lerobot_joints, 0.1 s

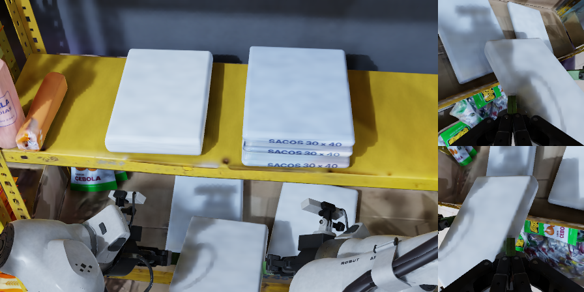R joints 110 -41 -92 -166 21 203 -16, 417 -79 140, 40 57 -72, 16 -81 -56, 0. L joints -104 -49 93 -162 -29 193 52, 439 102 134, 35 -66 -67, -40 -75 53, 0. Camera -125 -9 1078, 67 2 -74, 2 -100 -1
{"right_j1.pos": 109.9, "right_j2.pos": -40.6, "right_j3.pos": -91.8, "right_j4.pos": -166.3, "right_j5.pos": 21.1, "right_j6.pos": 203.3, "right_j7.pos": -16.2, "right_grip.pos": 0, "left_j1.pos": -103.7, "left_j2.pos": -48.9, "left_j3.pos": 93.1, "left_j4.pos": -161.6, "left_j5.pos": -29.3, "left_j6.pos": 193.4, "left_j7.pos": 52.1, "left_grip.pos": 0}

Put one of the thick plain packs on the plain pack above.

{"right_j1.pos": 107.2, "right_j2.pos": -36.7, "right_j3.pos": -80.4, "right_j4.pos": -166.8, "right_j5.pos": 26.7, "right_j6.pos": 196.9, "right_j7.pos": -9.3, "right_grip.pos": 0, "left_j1.pos": -86.8, "left_j2.pos": -42.0, "left_j3.pos": 78.4, "left_j4.pos": -166.0, "left_j5.pos": -31.7, "left_j6.pos": 180.4, "left_j7.pos": 47.0, "left_grip.pos": 0}
